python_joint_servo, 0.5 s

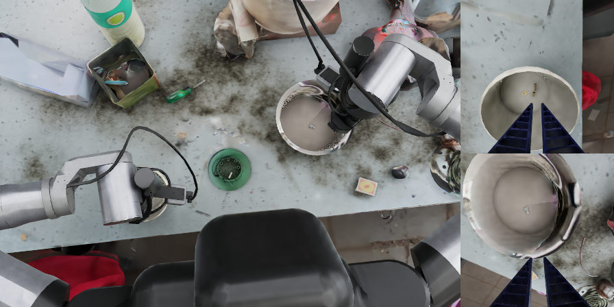R joints -74 -79 59 -109 -93 90 -76, 345 -284 135, 1 0 -100, 58 -82 0, 19. L joints -65 76 -67 -141 76 83 105, 222 208 68, -2 0 -100, -99 16 2, 15. Camera 140 7 1026, 18 -2 -98, -10 -99 0
right.servo_j([-1.289, -1.375, 1.035, -1.896, -1.626, 1.564, -1.328])
right.gripper.move(0.019)
left.servo_j([-1.139, 1.332, -1.172, -2.468, 1.321, 1.443, 1.836])
left.gripper.move(0.015)

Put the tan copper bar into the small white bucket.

left.servo_j([-1.238, 1.408, -0.961, -2.511, 1.586, 1.553, 1.857])
left.gripper.move(0.050)
